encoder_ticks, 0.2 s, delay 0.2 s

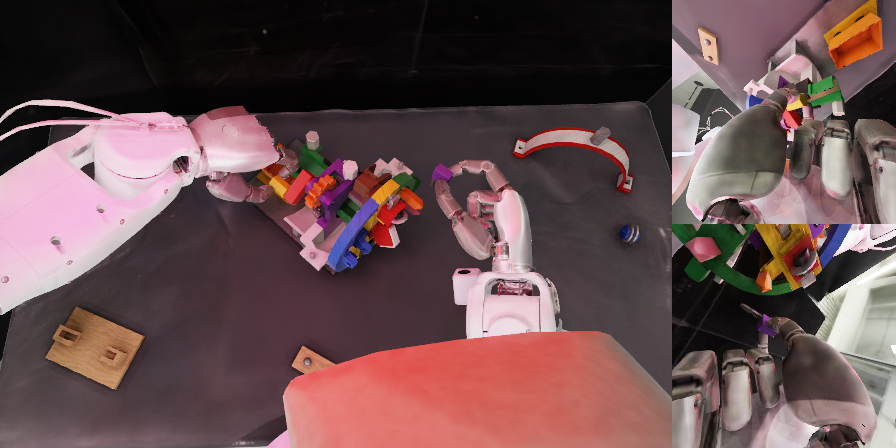R joints 12 -36 49 108 -96 -48 -16, 476 -88 209, 70 71 -9, -71 71 0, 11, tips -43 -84 195, -41 -102 194, -25 -78 97, -5 -81 91, 14 -87 81. L joints 96 -55 -21 88 -104 -3 25, 489 155 178, 6 -24 -97, 75 -63 21, 16, tips -43 82 193, -44 107 194, -27 76 99, -5 79 94, 13 84 84. Camera 175 75 803, 37 -1 -93, -3 -100 0
2189,1637,2604,3279,956,1502,1864,11,-43,-84,195,-41,-102,194,-25,-78,97,-5,-81,91,14,-87,81,3139,1423,1809,3044,864,2009,2329,16,-43,82,193,-44,107,194,-27,76,99,-5,79,94,13,84,84

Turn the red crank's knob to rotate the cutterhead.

2189,1637,2604,3279,956,1502,1864,0,-43,-84,195,-41,-102,194,-25,-78,96,-5,-81,91,14,-87,81,3125,1452,1806,3014,868,1996,2328,5,-44,81,194,-44,107,194,-26,76,99,-5,79,94,13,84,84
